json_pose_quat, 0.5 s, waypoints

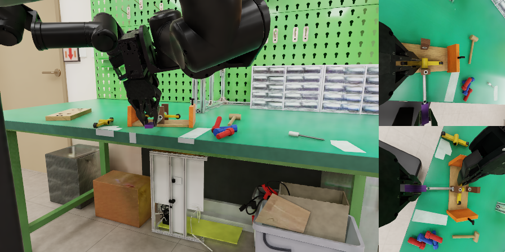R 332 -30 46, 39 7 -92, 34 -94 7, 22. L 477 51 45, 16 -44 -88, -95 -31 -2, 14. Camera -280 -426 172, 90 40 -19, 41 -91 0
{"right": {"position": [0.332, -0.030, 0.046], "rotation": [0.001, -0.964, -0.174, -0.201], "gripper": 0.022}, "left": {"position": [0.477, 0.051, 0.045], "rotation": [0.136, 0.785, -0.569, 0.201], "gripper": 0.014}}

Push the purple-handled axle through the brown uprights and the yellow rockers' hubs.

{"right": {"position": [0.334, -0.030, 0.049], "rotation": [0.001, -0.963, -0.170, -0.207], "gripper": 0.000}, "left": {"position": [0.480, 0.053, 0.045], "rotation": [0.138, 0.785, -0.569, 0.201], "gripper": 0.000}}
